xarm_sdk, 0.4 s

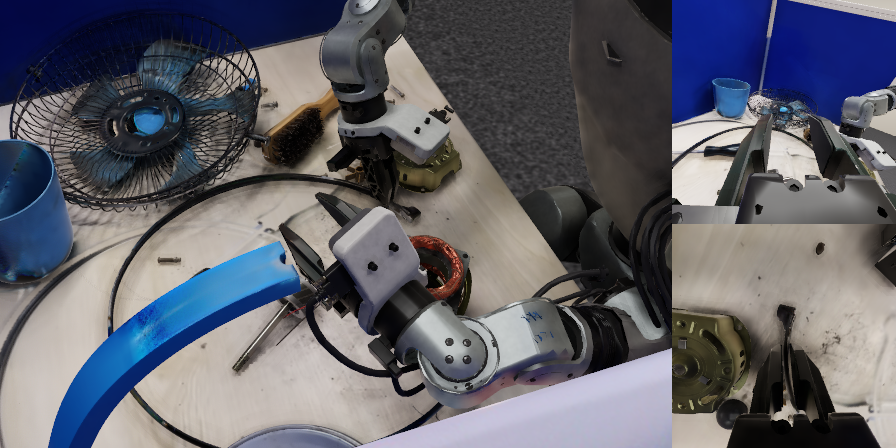R 187 -140 17, -16 31 -94, 80 59 6, 6. L 317 19 191, 40 -91 8, -90 -37 24, 35. Camera 418 430 668, -19 -63 -75, -96 29 0
right.set_servo_cartesian([186.5, -140.3, 17.5, 176.4, -20.3, 127.6])
right.set_gripper_position(62)
left.set_servo_cartesian([317.4, 18.7, 191.5, 71.9, -75.5, 40.9])
left.set_gripper_position(359)

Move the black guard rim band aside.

right.set_servo_cartesian([191.2, -136.7, 22.4, 174.9, -20.5, 128.7])
right.set_gripper_position(0)
left.set_servo_cartesian([317.4, 18.7, 191.3, 72.3, -75.4, 40.6])
left.set_gripper_position(356)
